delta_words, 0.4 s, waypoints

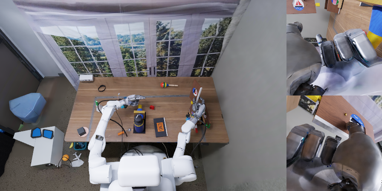R 412 1159 693, -24 -2 97, -97 -10 -24, 10, tips -39 -159 223, -38 -176 223, -17 -149 123, 4 -150 118, 19 -160 112. L -23 1205 716, 95 -14 -28, 27 81 52, 37, tips -70 136 225, -70 183 225, -35 144 125, -13 145 122, 3 153 113. Camera 1442, -2 85 53, 100 2 0

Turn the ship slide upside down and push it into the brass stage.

R left 116 up 19 away 12 tipaway 18 ccw 16 tipleft 13 close 10t500500500i500501500 L left 1 away 1 tipaway 0 open 3t500501500
